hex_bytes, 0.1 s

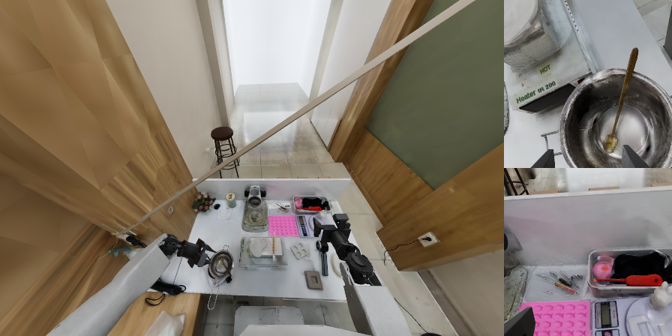R 300 621 287, -1 38 92, 100 3 0, 89. L -220 756 181, 68 74 -4, -36 29 -89, 40. Base. Camera 978, -3 70 71, 100 4 0

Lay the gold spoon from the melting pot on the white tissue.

80080080080080080002C7D285984D7417E98B6A82800800800
